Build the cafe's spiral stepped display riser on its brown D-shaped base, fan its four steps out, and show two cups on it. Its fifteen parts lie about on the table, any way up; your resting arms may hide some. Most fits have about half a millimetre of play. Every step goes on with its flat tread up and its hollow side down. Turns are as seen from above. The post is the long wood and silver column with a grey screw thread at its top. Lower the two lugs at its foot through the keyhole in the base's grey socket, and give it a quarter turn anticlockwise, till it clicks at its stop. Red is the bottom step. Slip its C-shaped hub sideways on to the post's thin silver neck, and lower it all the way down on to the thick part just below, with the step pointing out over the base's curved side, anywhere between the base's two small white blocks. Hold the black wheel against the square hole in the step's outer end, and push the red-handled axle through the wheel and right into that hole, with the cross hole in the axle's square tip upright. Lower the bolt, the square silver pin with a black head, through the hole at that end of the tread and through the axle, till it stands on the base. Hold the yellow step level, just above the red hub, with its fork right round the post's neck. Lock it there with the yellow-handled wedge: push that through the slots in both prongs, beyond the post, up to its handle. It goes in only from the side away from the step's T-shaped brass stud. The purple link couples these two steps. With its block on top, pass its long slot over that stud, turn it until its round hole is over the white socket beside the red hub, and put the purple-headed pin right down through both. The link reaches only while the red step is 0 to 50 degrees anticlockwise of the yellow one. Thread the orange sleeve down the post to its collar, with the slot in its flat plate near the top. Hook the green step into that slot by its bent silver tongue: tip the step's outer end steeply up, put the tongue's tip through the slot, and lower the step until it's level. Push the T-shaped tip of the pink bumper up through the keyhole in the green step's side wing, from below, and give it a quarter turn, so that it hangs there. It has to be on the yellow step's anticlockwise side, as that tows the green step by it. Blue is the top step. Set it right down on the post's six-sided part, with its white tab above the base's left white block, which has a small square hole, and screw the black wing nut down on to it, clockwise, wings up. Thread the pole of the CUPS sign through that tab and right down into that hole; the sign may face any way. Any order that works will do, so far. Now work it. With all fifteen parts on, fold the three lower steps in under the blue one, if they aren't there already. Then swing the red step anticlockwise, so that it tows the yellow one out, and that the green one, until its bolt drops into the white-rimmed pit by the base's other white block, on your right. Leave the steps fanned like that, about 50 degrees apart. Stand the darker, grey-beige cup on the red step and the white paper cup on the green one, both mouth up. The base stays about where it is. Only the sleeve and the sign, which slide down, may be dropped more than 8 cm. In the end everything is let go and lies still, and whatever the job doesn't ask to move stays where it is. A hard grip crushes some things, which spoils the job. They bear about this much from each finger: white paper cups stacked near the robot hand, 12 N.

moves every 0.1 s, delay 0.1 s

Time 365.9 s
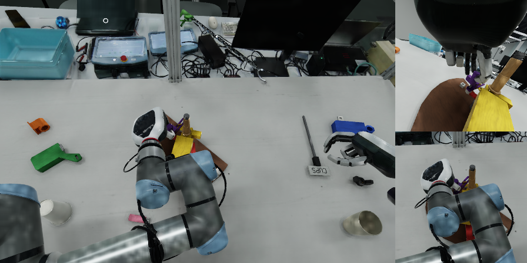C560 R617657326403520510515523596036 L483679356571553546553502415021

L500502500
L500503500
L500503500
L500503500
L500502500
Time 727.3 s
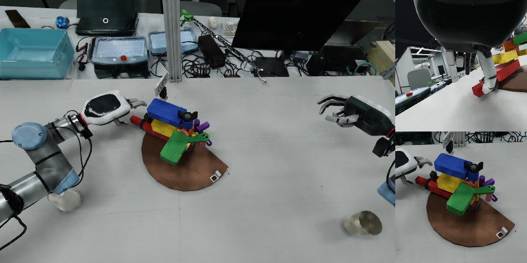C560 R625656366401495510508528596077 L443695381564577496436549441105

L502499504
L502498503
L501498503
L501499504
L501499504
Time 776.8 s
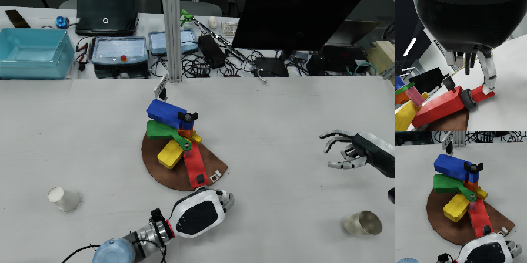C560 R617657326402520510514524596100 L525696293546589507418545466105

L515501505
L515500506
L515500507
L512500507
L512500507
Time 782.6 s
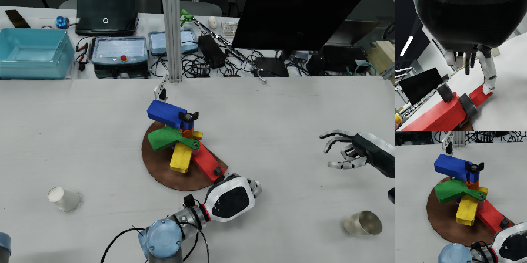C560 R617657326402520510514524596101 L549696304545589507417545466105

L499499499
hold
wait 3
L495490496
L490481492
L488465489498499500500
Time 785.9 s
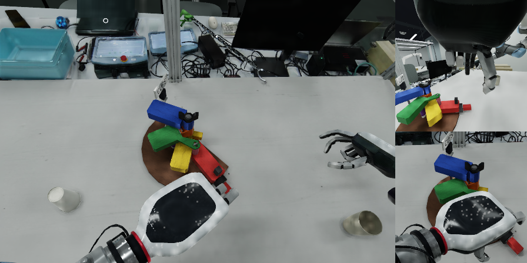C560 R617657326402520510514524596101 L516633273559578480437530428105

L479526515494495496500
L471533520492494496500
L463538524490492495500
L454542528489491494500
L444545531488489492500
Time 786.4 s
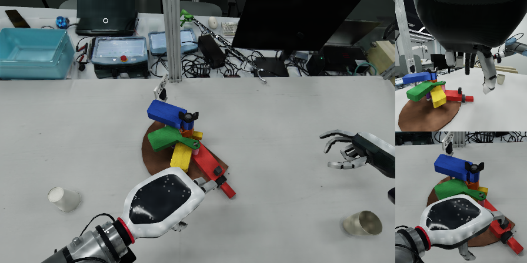C560 R617657326402520510514524596101 L505646280566571477446524420105

L434545534487488491500
L425544536486486490500
L416540537485485490500
L408535537485483489500
L401528535485482488500
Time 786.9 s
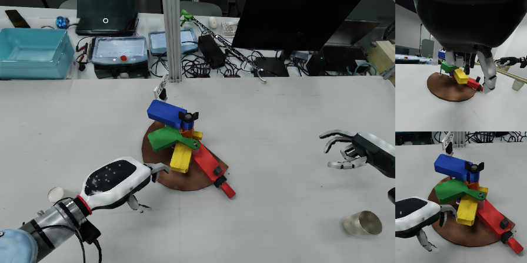C560 R617657326402520510514524596101 L474665295581555478466512407105

L395521532486482487500
L391514528487482486500
L390507523488481486500
L392501518489481486500
L395494513490481486500
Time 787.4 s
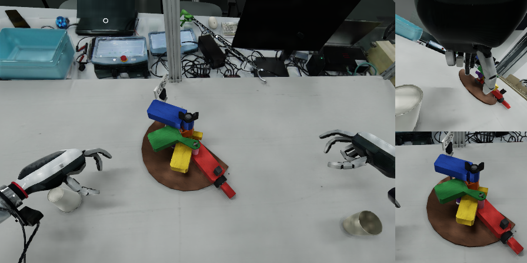C560 R617657326402520510514524596101 L427672308594533494495495400105

L399490508491483486500
L407486503493484487500
L417485500494485488500
L429485497495487490500
L442486497496489492500
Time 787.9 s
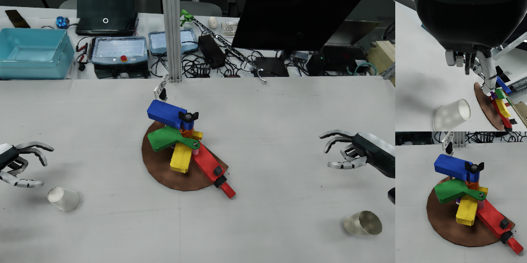C560 R617657326402520510514524596101 L386668310598513515518481403105

L457489496497492494500
L474492498499495496500
L488496499500498498500
L495499500
L498500500
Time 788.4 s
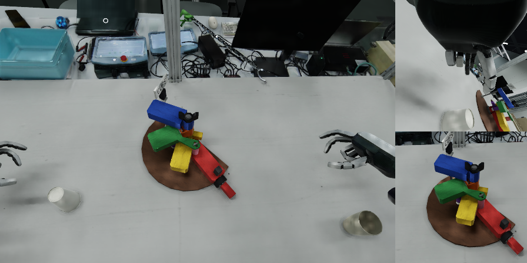C560 R617657326402520510514524596101 L372664309597506524525477406105

L498500501
hold
hold
hold
R502494496498501493500
R504488492495502485500
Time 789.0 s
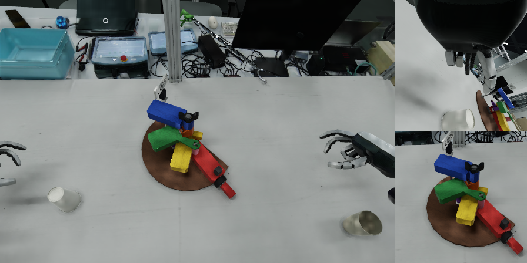C560 R617657325403521510515524596101 L371664309597506524525477406105

R504482489494503479496
R504483489494502479500
R504483489494502480500
R504482489494502480500
R504482489494502480495
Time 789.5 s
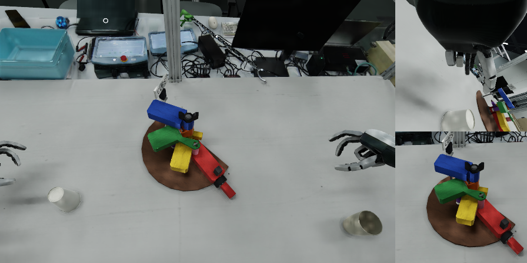C560 R620650321414550510526527593101 L371664309597506524525477406105

R504482489494502479495
R504483490493502479500
R503483489493502479500
R504483489494502480500
R504482489494502480500
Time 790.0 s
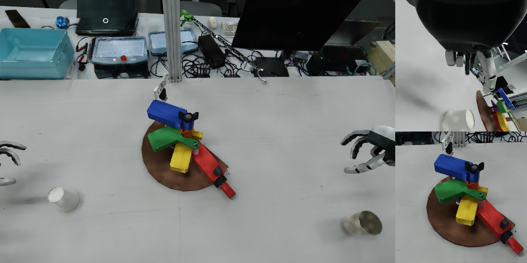C560 R622643315435576506538526589097 L371664309597506524525477406105

R502488494496501487500
R500495498498501494500
hold
hold
hold
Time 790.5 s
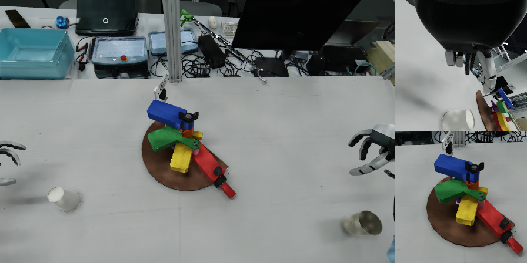C560 R623639313447585503543524587097 L371664309597506524525477406105

R503506499499500498500
R508521497496501492500
R515541493491502484500
R521557488487503475500
R525564480484502467500
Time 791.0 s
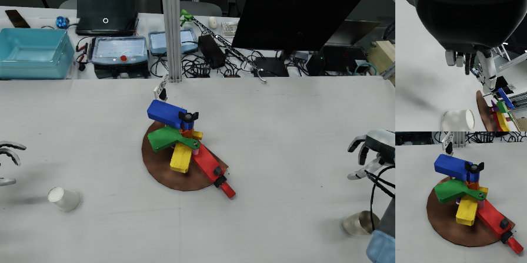C560 R626649311458591498548524585097 L371664309597506524525477406105

R526562473483500461500
R522553468483497457500
R516540467484493456500
R507526467485490456500
R499515471487488460500
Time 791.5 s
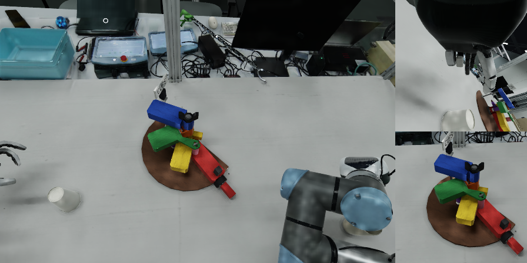C560 R637673299520594473557511582097 L371664309597506524525477406105

R491507476489488465500
R488502482492490473500
R490500489495493483500
R494500495498497493500
R498500499
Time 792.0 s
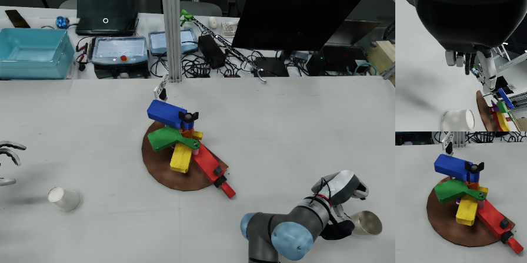C560 R634675290562571467547500588097 L371664309597506524525477406105

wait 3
R504501496
R508503493
R512504490
R512505490
R513505489
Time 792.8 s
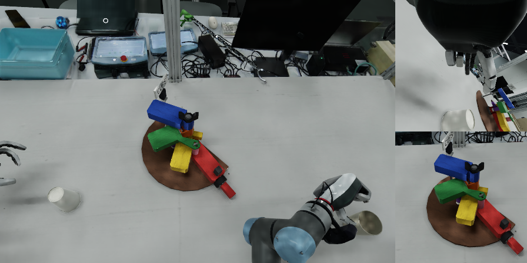C560 R637676287563571467546500589097 L371664309597506524525477406105

R510505491
R510505492
R510506492
R512506491
R511506491
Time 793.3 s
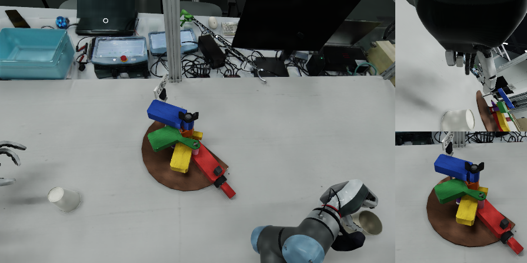C560 R642678283563571467546500589097 L371664309597506524525477406105

R509506493
R506505494
R506505496
R506506496
R506506497
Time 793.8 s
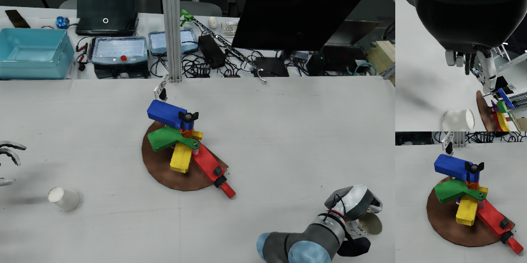C560 R645680281563571467546500589097 L371664309597506524525477406105

R505506497
R505506497
R505506497
R504505497
R503504498
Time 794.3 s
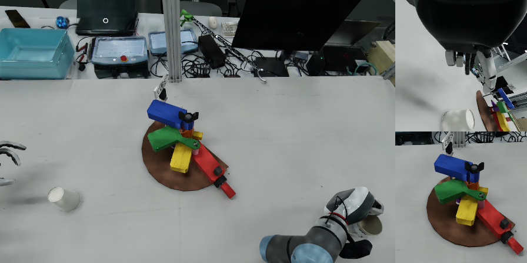C560 R647683279563571467546500589097 L371664309597506524525477406105

R503504498
R503504498
R503503498
R503503499
R503503499
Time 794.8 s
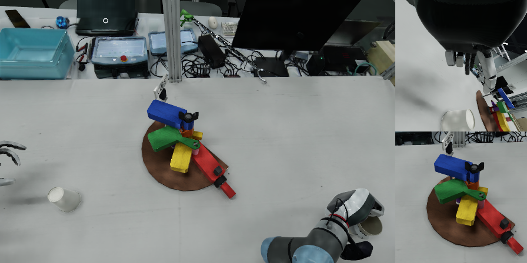C560 R648684279563571467546500589097 L371664309597506524525477406105

R503503499
R502503498
R502503498
R502503498
R503503499
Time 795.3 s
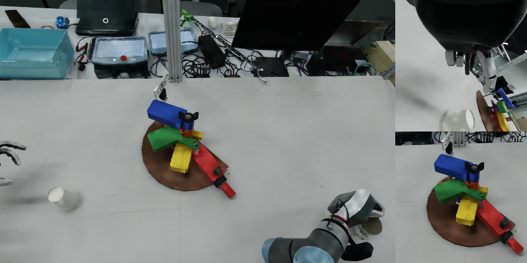C560 R649685278563571467546500589097 L371664309597506524525477406105

R502503499
R502503499
R502503499
R502503499
R502502499
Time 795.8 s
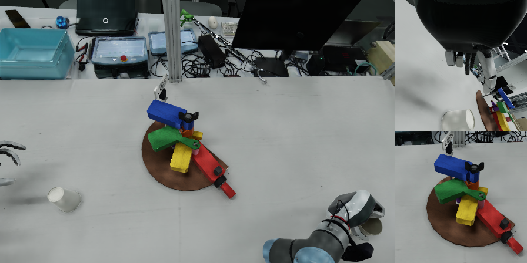C560 R650686278563571467546500589097 L371664309597506524525477406105

R501501499
hold
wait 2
R501501500500500500473
R501501500500500500473
R500500500500500500490
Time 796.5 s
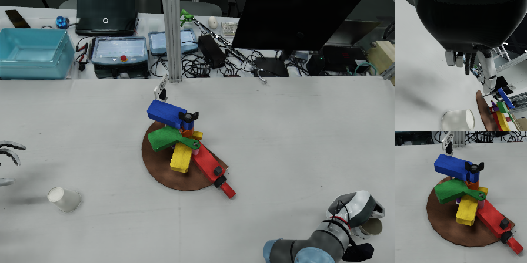C560 R650686278563571467546500589078 L371664309597506524525477406105

hold
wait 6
R500485500
R500470500
R500453497495500502500
R499448495491500505500
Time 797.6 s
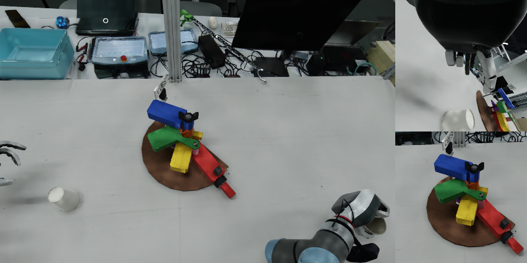C560 R650680278562571467546501589075 L371664309597506524525477406105

R495454494486499509500
R491463494485498512500
R487482497486496512500
R485494499488495511500
R485504502490494509500
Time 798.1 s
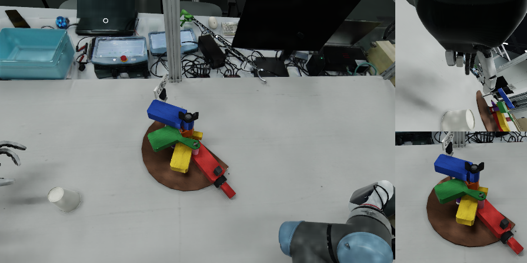C560 R646664275553572454541525588075 L371664309597506524525477406105

R486505502491495508500
R486507503492495507500
R486509503493495507500
R487508503493495507500
R488508503494495507500
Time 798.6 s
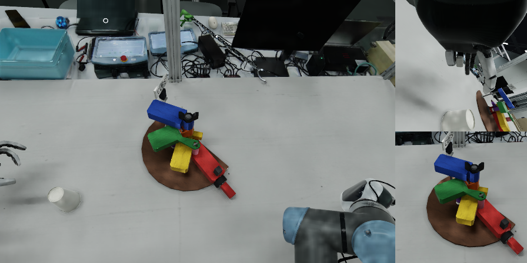C560 R640667276548571449530541586075 L371664309597506524525477406105

R488509503494495506500
R487510503495494506500
R486510503494494506500
R490506503496496505500
R490506504496496505500
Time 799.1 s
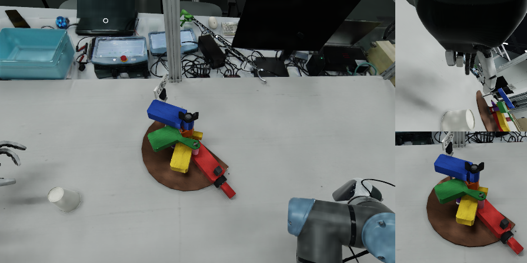C560 R634671277546571446518552584075 L371664309597506524525477406105

R489506504496495505500
R486507505495494506500
R486507505496494506500
R488506505497495505500
R488505505497494505500
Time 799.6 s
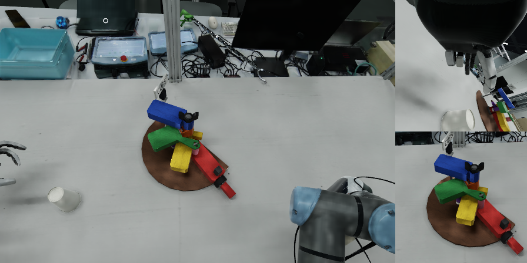C560 R629674279544571445507558581075 L371664309597506524525477406105

R487504506497494505500
R485504507497493506500
R485505507497493505500
R486504507497494505500
R487503507498494505500
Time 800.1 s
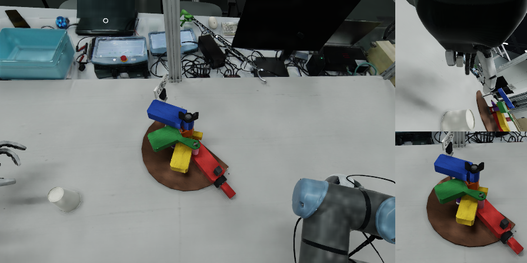C560 R623676281544572446494562578075 L371664309597506524525477406105

R487502507498494505500
R485502507499493505500
R485502508498493505500
R485502508499493505500
R485501509499493505500
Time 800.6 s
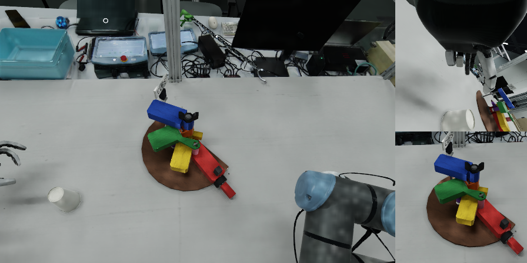C560 R617677284544574449481563575075 L371664309597506524525477406105

R485501508500493504500
R485500509499492504500
R485500509499492504500
R485500509499493505500
R489500507500495504500
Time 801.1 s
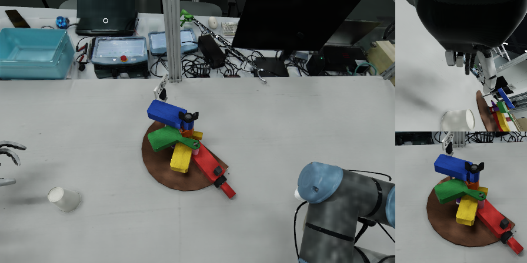C560 R610678287545576453468563571075 L371664309597506524525477406105

R490500507501495503500
R489499508501494503500
R486499509500493504500
R485498509500493505500
R485498509500493505500
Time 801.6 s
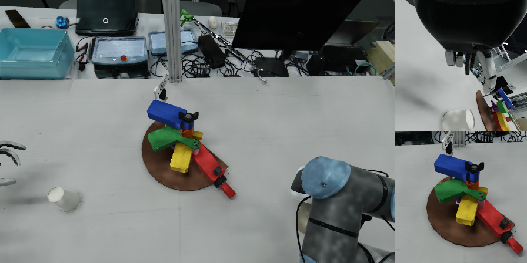C560 R604678290544578457458561568075 L371664309597506524525477406105

R489499507501495503500
R489499507501495503500
R488498507501494503500
R485497509501492504500
R486497509501493504500
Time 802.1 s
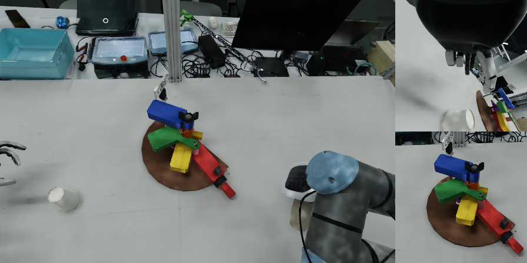C560 R599677293544581462449558564075 L371664309597506524525477406105

R485497509501493504500
R489498507501495503500
R488497508501494503500
R489496508501494503500
R486495509501493504500
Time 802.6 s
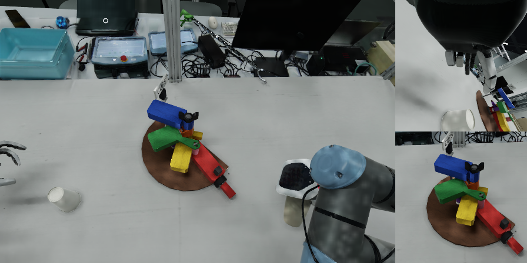C560 R593676297543584467440554559075 L371664309597506524525477406105

R486495509502493504500
R485495509502493504500
R488496508502494503500
R489495507502494503500
R489495507502494503500
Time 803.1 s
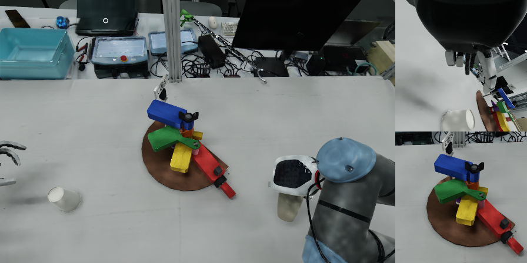C560 R587674300541587473431549553075 L371664309597506524525477406105

R487493508502493503500
R487493509502494503500
R486493509503493503500
R489494508503494503500
R488494507503494503500
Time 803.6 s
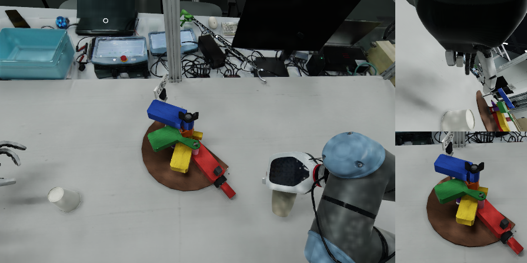C560 R581672303540590480424544547075 L371664309597506524525477406105

R488493507503495503500
R487492508503494503500
R487491508503494503500
R487491509503493503500
R488492507503494503500
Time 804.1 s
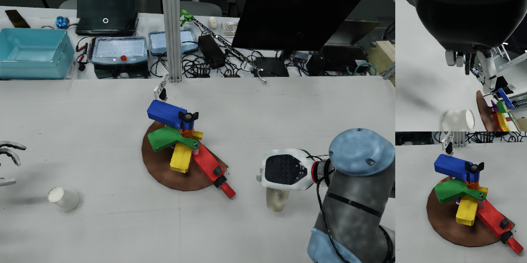C560 R576669306537592488418539541075 L371664309597506524525477406105

R480485512506490504500
R472477516509486506500
R465471520512483508500
R465470519512483508500
R465470519512483508500
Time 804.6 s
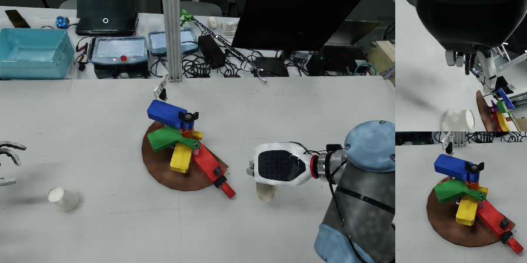C560 R565660312530595505408527528075 L371664309597506524525477406105

R465470519512482507500
R465471519512482507500
R465471519512483507500
R466473518512483508500
R467476517513484508500
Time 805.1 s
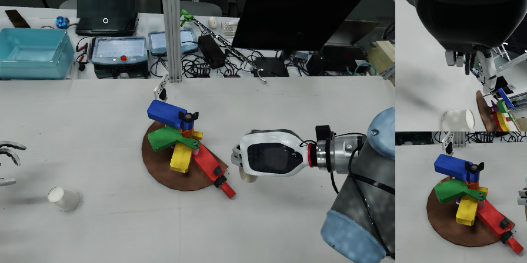C560 R549647319514595529401513505075 L371664309597506524525477406105

R475483513511487506500
R483489510508491504500
R488493508506493502500
R488493507506493503500
R490494506505494502500
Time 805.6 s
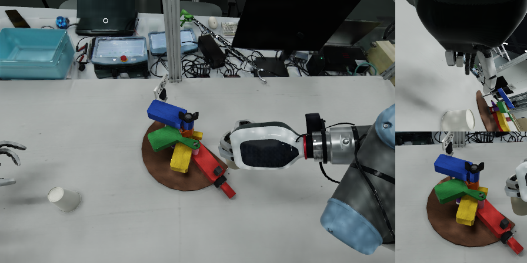C560 R539641324500590544401505489075 L371664309597506524525477406105

R489495506506494503500
R488496506507494503500
R485496506508492504500
R487497505507493503500
R487500504508492503500
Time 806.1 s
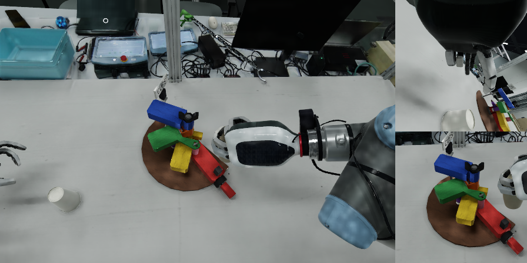C560 R533638326490585552402502478075 L371664309597506524525477406105

R487500505509493504500
R485503503510491504500
R489502502507494503500
R491506502506495502500
R492510502505496502500
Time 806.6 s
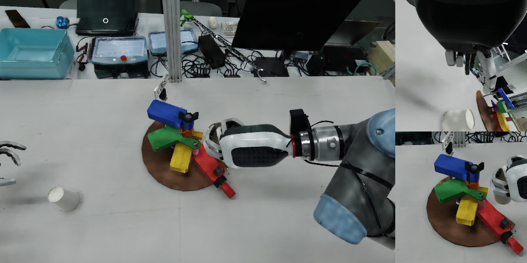C560 R527638328479577561405500467075 L371664309597506524525477406105

R491514503507495502500
R492513502506495502500
R495513501504497501500
R498513501
R500513500
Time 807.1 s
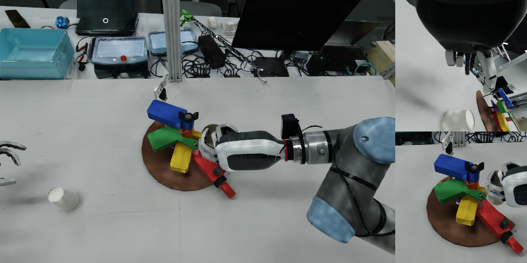C560 R523643328473571565408500461075 L371664309597506524525477406105

R501511501
R501510501
R501510501
R500508501
R500507501
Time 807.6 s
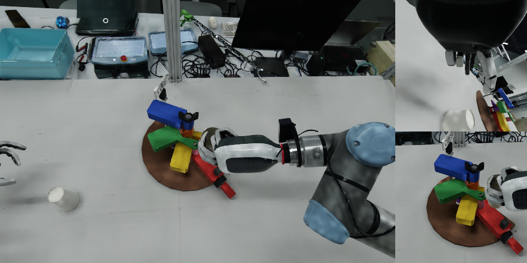C560 R523648328473571565408500461075 L371664309597506524525477406105

R500507501
R501507501
R501507500
R501506501
R500506500
